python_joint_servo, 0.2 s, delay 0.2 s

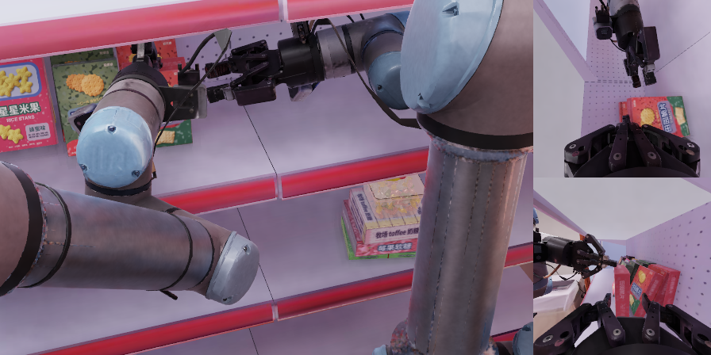R joints 77 -82 116 -119 -13 86, 558 -7 96, 20 95 -23, 98 -21 0, 64. L joints 41 -93 137 -209 -58 -97, 540 81 153, 94 -26 -21, -21 6 -98, 0. Camera -358 173 661, 75 -22 -63, -28 -96 0
right.servo_j([1.346, -1.424, 2.016, -2.080, -0.223, 1.496])
right.gripper.move(0.064)
left.servo_j([0.722, -1.618, 2.387, -3.654, -1.010, -1.694])
left.gripper.move(0.000)

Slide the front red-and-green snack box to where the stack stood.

right.servo_j([1.455, -1.323, 2.018, -2.549, -0.225, 1.870])
right.gripper.move(0.058)
left.servo_j([0.447, -1.946, 2.639, -3.517, -0.746, -1.794])
left.gripper.move(0.001)
